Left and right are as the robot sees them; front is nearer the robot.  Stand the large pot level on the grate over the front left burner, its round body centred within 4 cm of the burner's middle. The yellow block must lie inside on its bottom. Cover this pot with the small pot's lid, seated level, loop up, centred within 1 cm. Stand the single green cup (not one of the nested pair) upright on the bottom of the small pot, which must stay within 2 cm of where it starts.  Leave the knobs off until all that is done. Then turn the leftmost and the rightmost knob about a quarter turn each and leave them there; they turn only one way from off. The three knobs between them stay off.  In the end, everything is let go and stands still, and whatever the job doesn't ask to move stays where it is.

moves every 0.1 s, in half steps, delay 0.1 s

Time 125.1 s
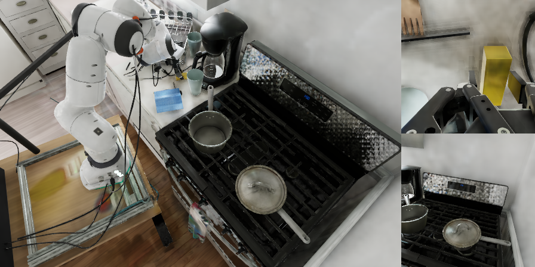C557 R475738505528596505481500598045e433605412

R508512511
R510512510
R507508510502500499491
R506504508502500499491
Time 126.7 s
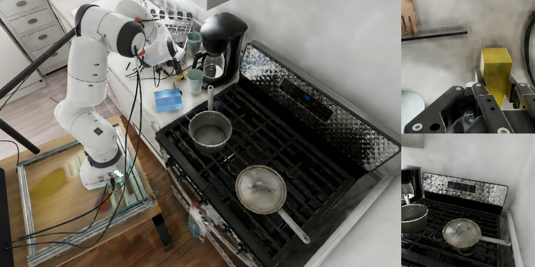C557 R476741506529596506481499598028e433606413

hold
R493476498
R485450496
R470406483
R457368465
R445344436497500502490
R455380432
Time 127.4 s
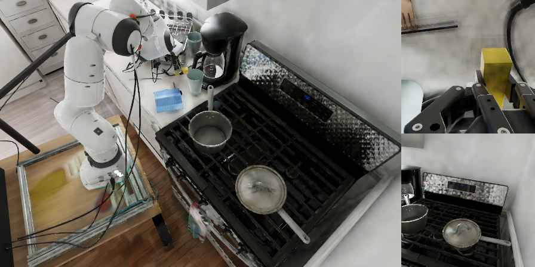C557 R474730508528596508481498598028e430602410

R453382413
R457390395494500502490
R458382379494500505490
R469410396495500504490
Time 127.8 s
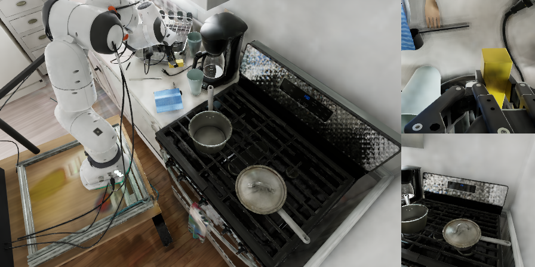C557 R468713501527596507482498598028e421593398

R485426395
R497446391494500502490
R501450387
R500500500500500500490
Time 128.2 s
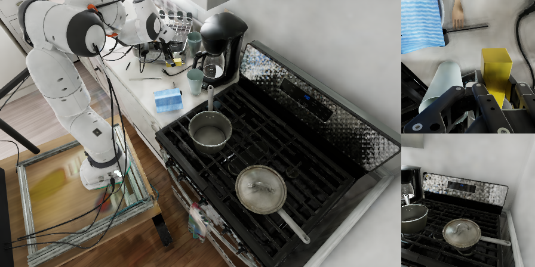C557 R467704492527596506484499599028e414588389

R500500500
R495504514
R497502512
R500502510
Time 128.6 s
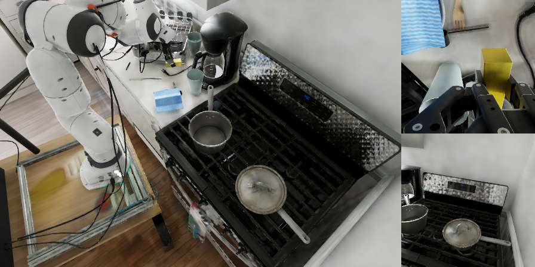C557 R467705492526596505484499599028e414588389

R502502506
R502500503
hold
hold
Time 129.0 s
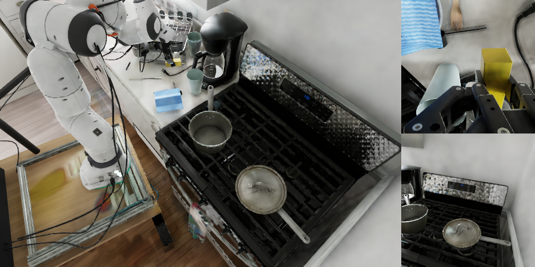C557 R467705493526596506484499599028e415588389

hold
hold
hold
hold
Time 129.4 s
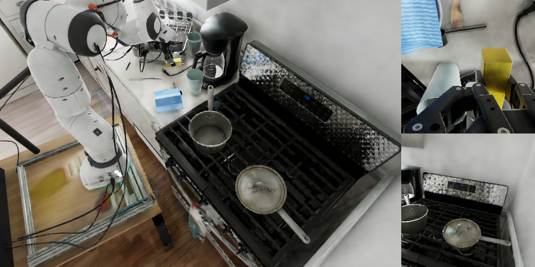C557 R467705493527596506484499599028e415588389

R502502496
R506504491
R509506486
R511508482
R513510478
R515510474501500502490
R514510475
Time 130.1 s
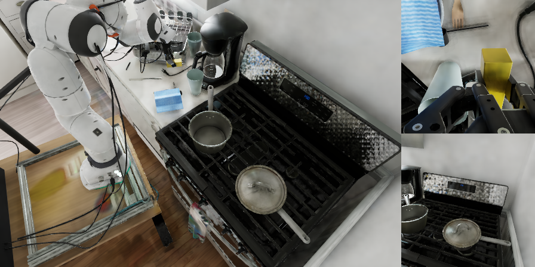C557 R468705492527596505485499599028e415588390

R513506473
R509504471
R507500470500498503490
R507498465
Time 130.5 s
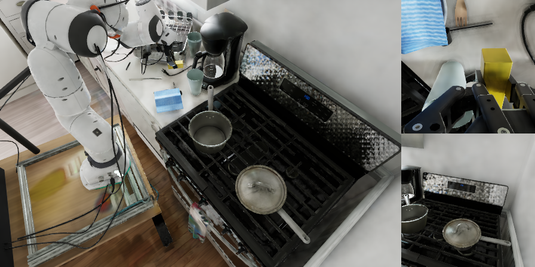C557 R470707491527596505486499599028e415588389

R507496462
R506494461
R505492459501498504490
R503492460
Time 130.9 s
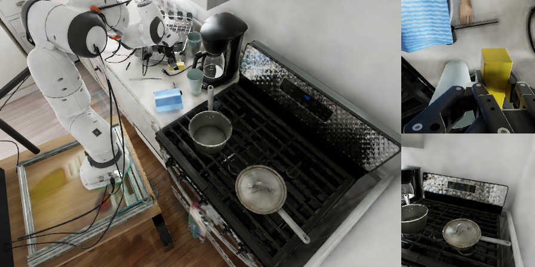C557 R471707488527596504486500599028e415588389

R502492459502498506490
R500492463502498506490
R499492461
R499492461
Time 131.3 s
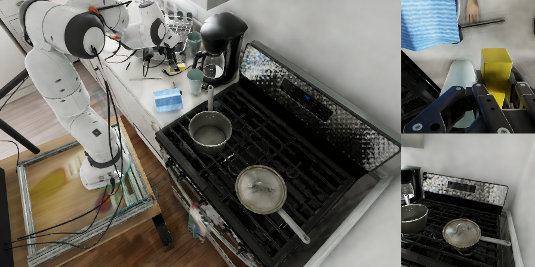C557 R472707486526597503487500599028e415587387

R499492461
R500490460
R500490460
R500490460502498506490
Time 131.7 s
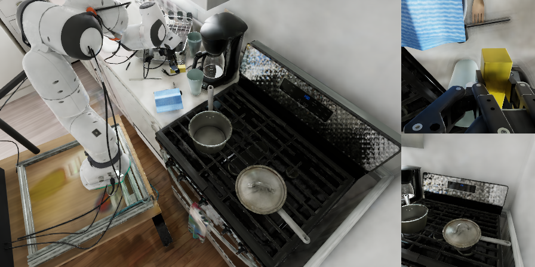C557 R473707483525597503487500599028e414587386

R498490460502498506490
R498490460
R499490458
R499490458
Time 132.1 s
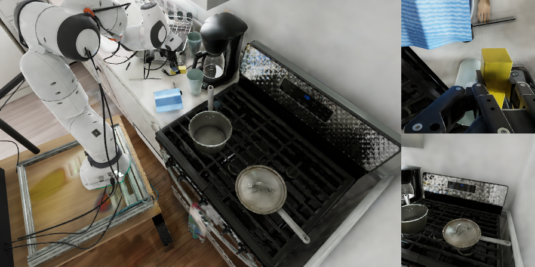C557 R474706480524597503488500599028e413586384

R499490458501498504490
R499492461
R499492461
R498492467
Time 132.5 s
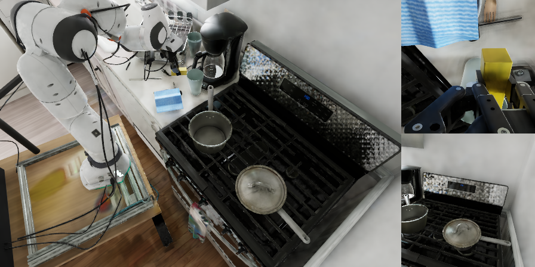C557 R475706477524597503488500599028e412586383

R496492471
R494494475
R493494478
R492494479
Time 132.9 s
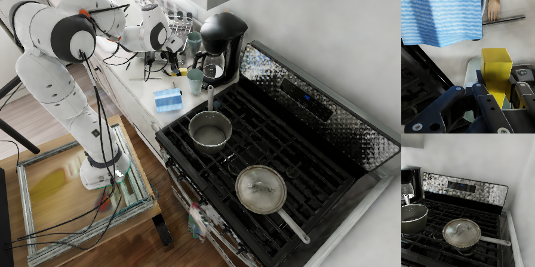C557 R475706476524597503488500599028e411586382

R493494480
R494494482
R498494487
R498498494
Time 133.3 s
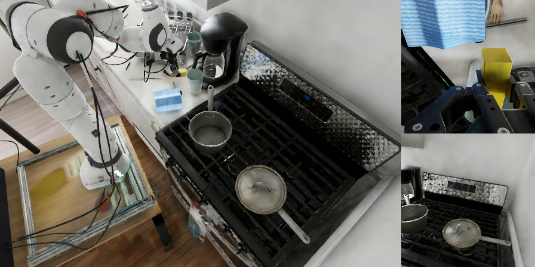C557 R474705474522597503487500599028e410585380

hold
hold
R501502504
R501502504
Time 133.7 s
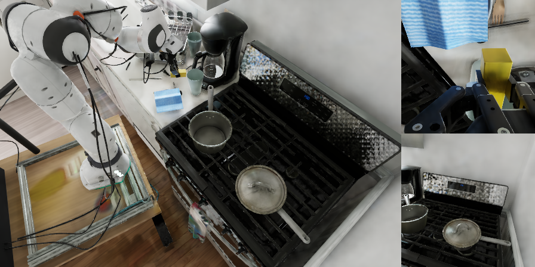C557 R474705473522597504487499599028e409585379

R501502504
R501502504
R501502504
R501502504
R501502504
R501502504
R501502504
R501502504
R501502504
R501500504
R502500503
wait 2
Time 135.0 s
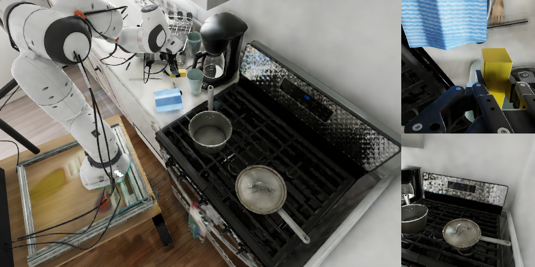C557 R474705473522597504487499599028e409585379

hold
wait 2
R509494476500504503490
R519488451499504506490
R527482425499506508490
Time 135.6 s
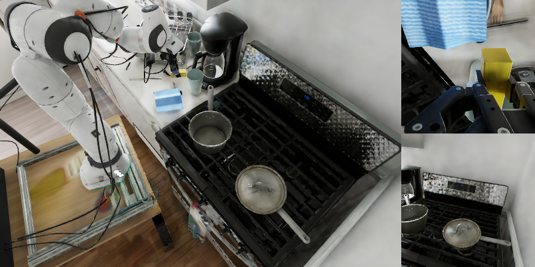C557 R475705473521598504488499599028e409585379

R532476405498504507490
R529472391496504508490
R514476408496502505490
R510476408496502505490
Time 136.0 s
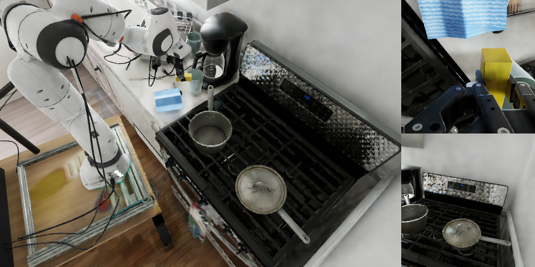C557 R482703463518598503491498600028e408585376

R510478406496502505490
R516478397498502507490
R510482413498502507490
R512482412
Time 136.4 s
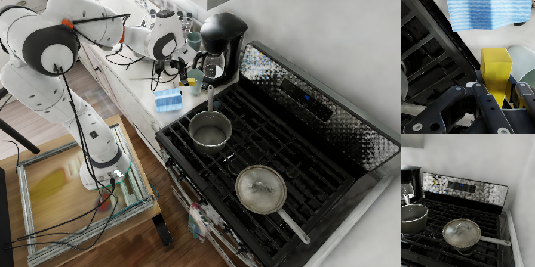C557 R487701452516599502493499600028e405584371

R514482411
R518482403
R511486417
R510486416
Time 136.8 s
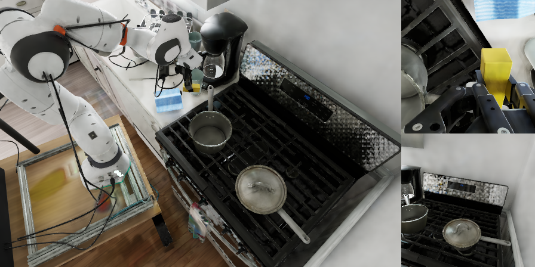C557 R492699441515599501494500600028e403584367

R513486413
R519486404
R511488420
R514490418
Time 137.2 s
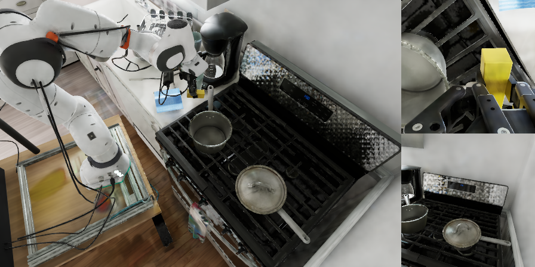C557 R497698432514599502494499600028e401584364

R516492417
R523494406
R514496421
R515496419
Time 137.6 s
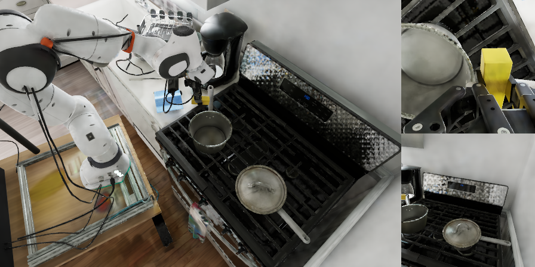C557 R502696422514599502494499600028e400584362

R518498417
R523498413
R519498424
R517498433
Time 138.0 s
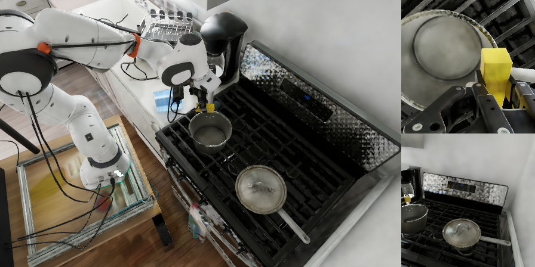C557 R508697410513599502495498600028e400584360

R517496443
R517496448
R517496453
R515496459
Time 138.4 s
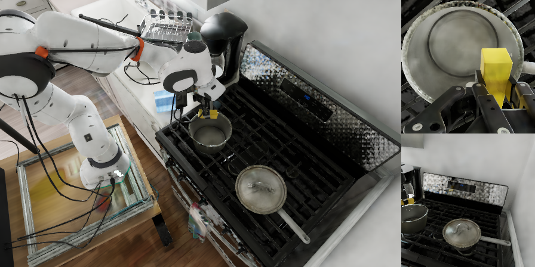C557 R510697402513599502495498600028e400584359

R512498466
R513498471
R511500472
R513500473
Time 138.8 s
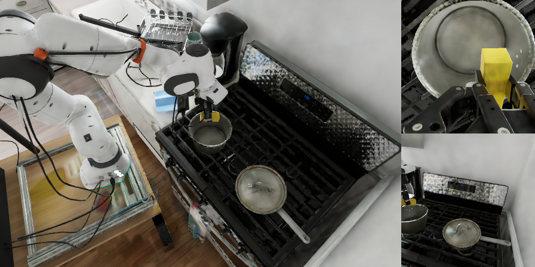C557 R512696398513599503494498600028e400584359

R514502472
R512502476
R509502481
R507502485
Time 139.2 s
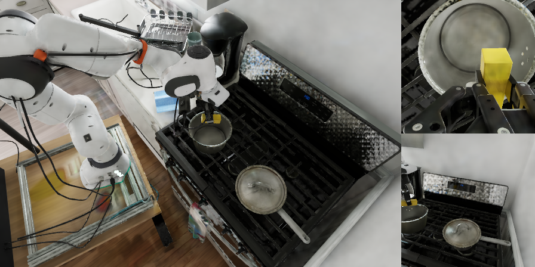C557 R513696396513599503494498600028e401584359

R503502488
R503502488
R503502488
R503502490
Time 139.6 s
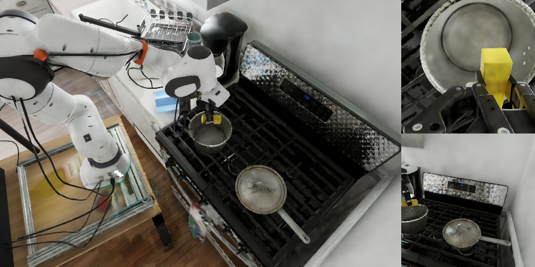C557 R514696395513599502494499600028e401584359

R502500496
hold
R500500503
R499500506
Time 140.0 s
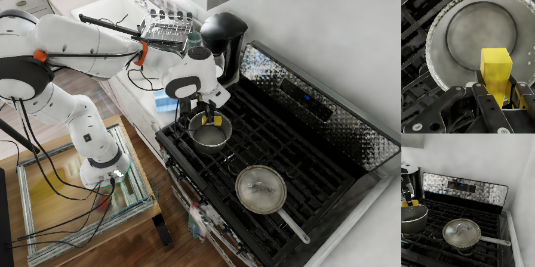C557 R514697394514599501493500600028e401585359

R499500506
hold
hold
hold
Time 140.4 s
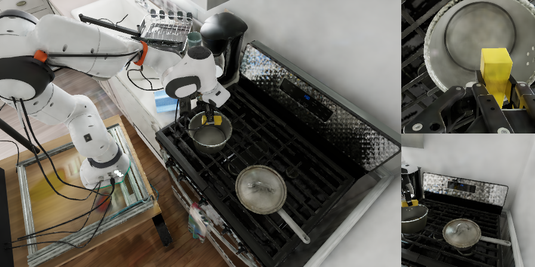C557 R514697394514599501493500600028e401585359

hold
R504524499
R508548501
R510576500
R508598501
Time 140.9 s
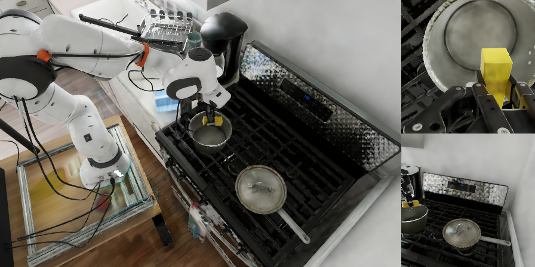C557 R515699394514599501493500600028e403584360

R506606501
R501602502
R500592503
R497576502
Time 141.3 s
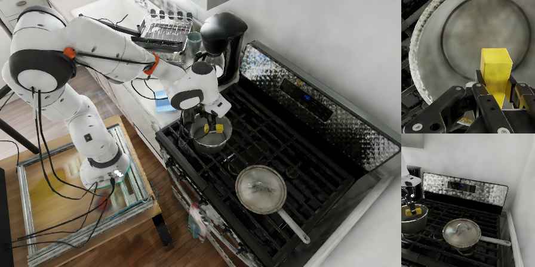C557 R517711394514599500493501600028e412585364

R495562504
R492548503
R491538504
R490530503
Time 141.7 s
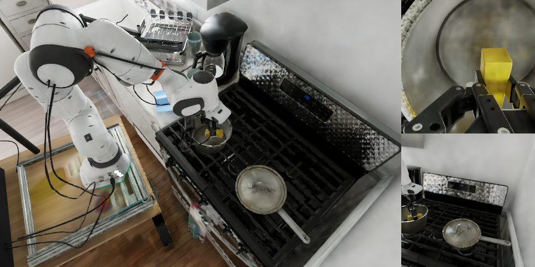C557 R518722394514599499492502600028e420586369

R490526503
R490524503
R490520503
R487520502
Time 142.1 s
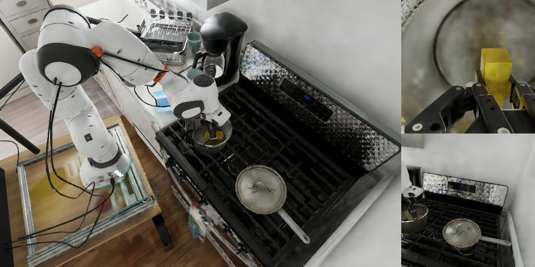C557 R518725394514599499492502600028e423587371

R487520502
R487514502504502502514
R488508501504502502514
R490504503504502502514
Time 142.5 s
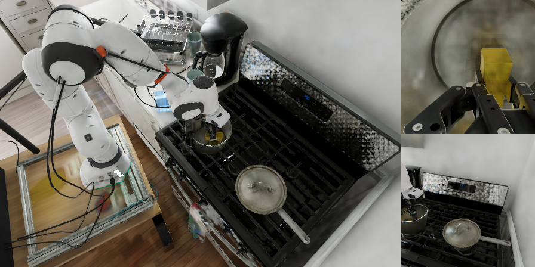C557 R518728394514599499492502600031e425587372

R490502503504502502507
R490502503
R490502503
R491502502
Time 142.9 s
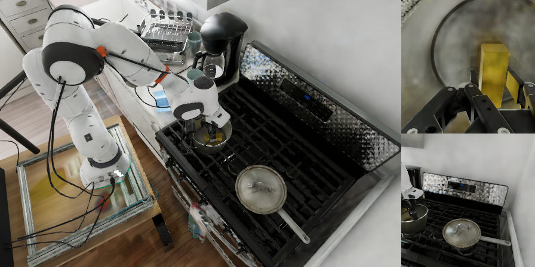C557 R518728394513599500493501600042e425587372

R491502502
R493502500
R493500500
hold
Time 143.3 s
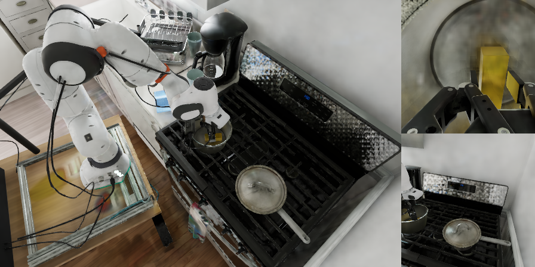C557 R517729394513599501493500600042e425587372

hold
R501496502
R501496502
R501496502
R498496501
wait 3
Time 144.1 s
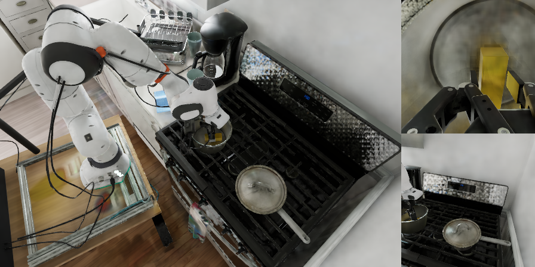C557 R517728394513599501493500600042e424587372

hold
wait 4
R502474499500506500500
R502450499500514500500
R499406498500524500500
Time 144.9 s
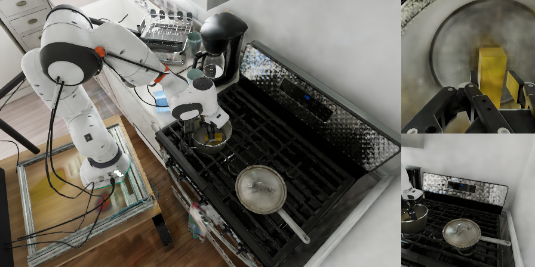C557 R517727395513599501494499600042e423587371

R495368496498530501500
R493344490497528500500
R490332483497524500500
R510352446496520501500
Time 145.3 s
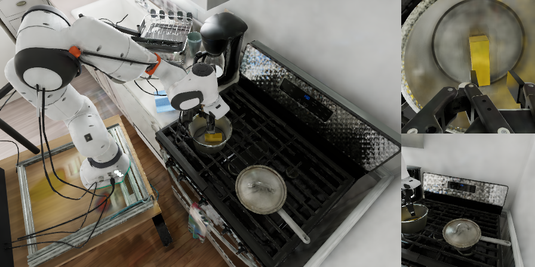C557 R516711396513599502505498600042e412585365

R530378413494520502500
R549424394494518502500
R559460392492514503500
R563486397491510504500
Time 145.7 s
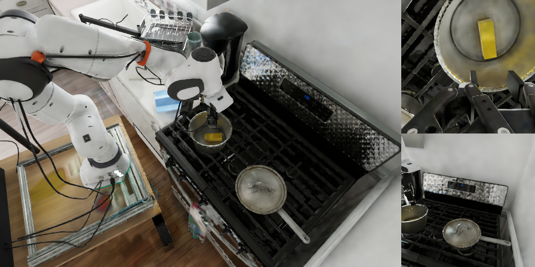C557 R519693387515599502514496599042e401585358

R550498423491506504500
R554502425492506506500
R558504423492506506500
R565502413492508506500
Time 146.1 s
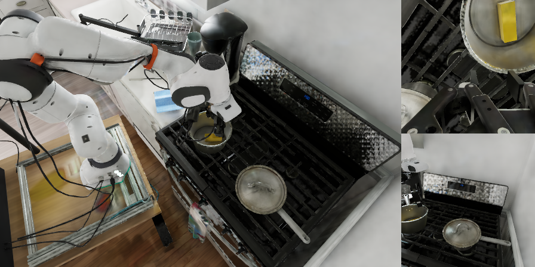C557 R525691376516599501517496598042e404585358

R554502428495506506500
R556502427495506506500
R559500425495506506500
R564500415495508506500
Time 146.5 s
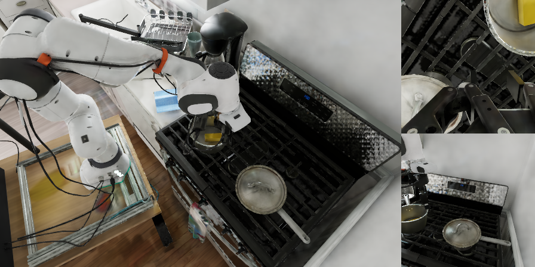C557 R531690366516599499520497598041e409585360

R553502431496506508500
R556502427496506508500
R559502425496506508500
R566500414496508505500
